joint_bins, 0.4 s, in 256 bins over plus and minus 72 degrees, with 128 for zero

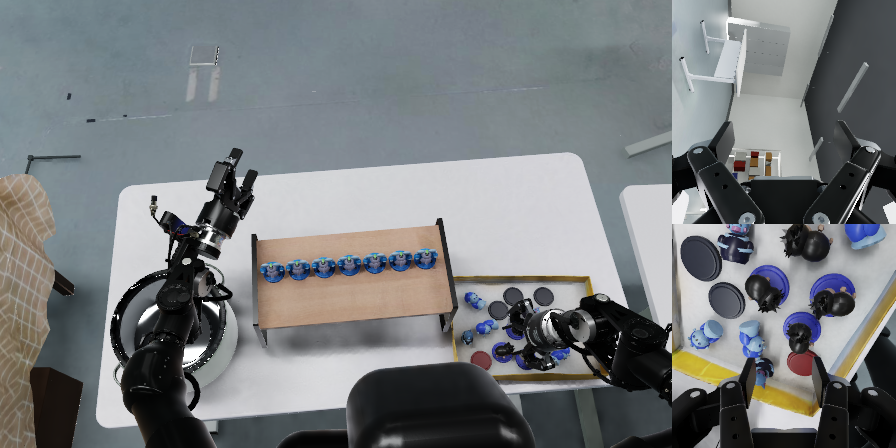R joints 60 -59 -1 92 15 -5 -44, 324 -290 85, 12 26 -96, -94 -27 -19, 51. L joints -50 21 -33 -36 17 -21 -28, 636 257 290, 93 -35 12, -6 17 98, 87. Camera 10 48 1278, 44 3 -90, 1 -100 -2

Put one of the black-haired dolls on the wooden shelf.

138 129 111 128 134 130 132 145 128 128 128 128 128 128 128 255
